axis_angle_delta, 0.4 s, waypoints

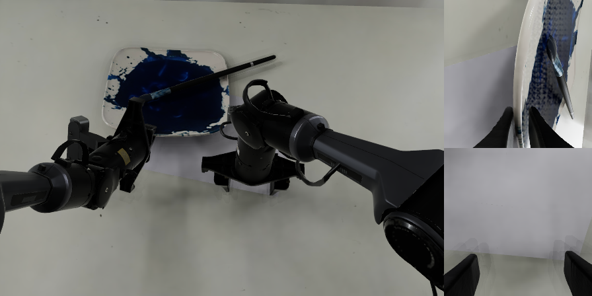R 307 -33 24, -1 0 -100, -7 -100 0, 70. L 394 151 53, 74 -22 -63, 60 -18 78, 11. Camera 1 13 723, 48 1 -88, 1 -100 0

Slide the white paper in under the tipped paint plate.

right position: 0.2 -0.8 1.3; rotation: -0.01 0.04 -1.00 2.3; gripper: 7.0
left position: 0.0 0.0 0.0; rotation: -0.59 0.45 0.67 0.1; gripper: 0.3
